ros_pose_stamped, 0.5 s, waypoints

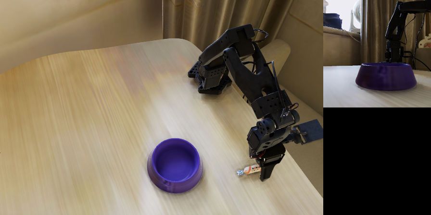R 12 247 31, -2 2 -100, -17 -99 -2, 43. Camera 274 359 553, -22 -50 -83, -91 41 0
pose: {position: {x: 0.0123, y: 0.2472, z: 0.0309}, orientation: {x: -0.996, y: 0.086, z: 0.009, w: 0.009}}
gripper: {position: 0.0434}

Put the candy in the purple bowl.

pose: {position: {x: 0.0121, y: 0.2465, z: 0.0164}, orientation: {x: -0.996, y: 0.086, z: 0.009, w: 0.006}}
gripper: {position: 0.0424}
